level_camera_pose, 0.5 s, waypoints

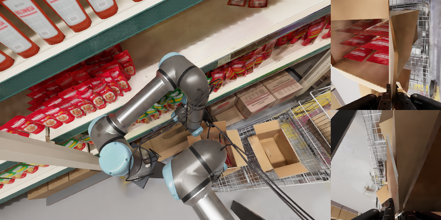R 121 1198 72, 78 63 5, -9 3 100, 6. L 94 1122 366, 52 78 -36, -9 46 88, 4. Camera 771, -21 89 41, 97 23 0
R530800268578563505491503600006 L523780341552578464491546588004

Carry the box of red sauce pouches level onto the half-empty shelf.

R534791273577563513481503598000 L520773345556577469482547587000
